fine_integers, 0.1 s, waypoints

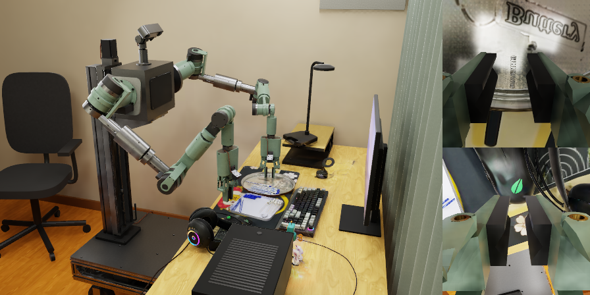R 463 -299 128, 1 0 -100, -33 -94 0, 12. L 507 201 20, 0 1 -100, -98 -20 0, 23. Camera 943 -1674 859, -32 88 -34, 94 35 0
46304,-29910,12771,-30937,5332,-129,1152,50666,20062,1996,-24257,19880,58,2303

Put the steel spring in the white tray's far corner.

46333,-29909,12768,-30943,5412,-178,1224,50589,20062,2167,-24293,19830,61,0
